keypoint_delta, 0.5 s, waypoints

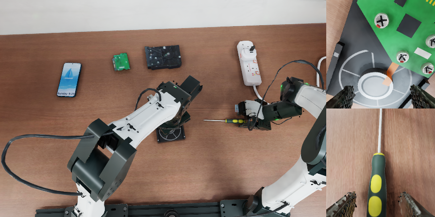R 283 761 248, -61 79 3, 4 -1 100, 42. L 21 741 221, 0 100 0, 82 0 57, 59. Camera 788, -1 93 36, 100 1 0

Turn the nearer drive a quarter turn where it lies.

R497513496492493503494496494 L499515495493501493500498499
